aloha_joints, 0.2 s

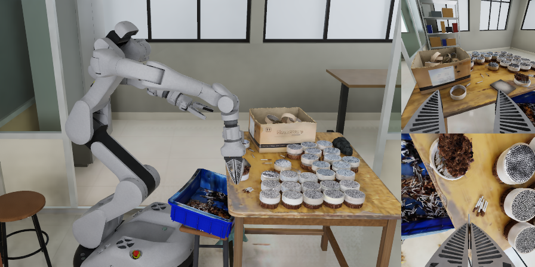R joints 41 -27 -114 -75 24 -49 53, 629 -201 54, 16 -12 -98, 98 -6 17, 3. L joints 128 -4 -9 -164 -5 17 -5, 336 269 183, 93 2 -38, 2 -100 -1, 119. Camera 1021 -1732 843, -32 88 -34, 94 34 0
[2.240, -0.066, -0.159, -2.854, -0.091, 0.305, -0.093, 0.99, 0.724, -0.475, -1.987, -1.311, 0.427, -0.848, 0.931, 0.03]

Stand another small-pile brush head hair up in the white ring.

[2.240, -0.066, -0.159, -2.854, -0.091, 0.305, -0.093, 0.99, 0.804, -0.425, -2.066, -1.469, 0.347, -0.923, 0.922, 0.00]
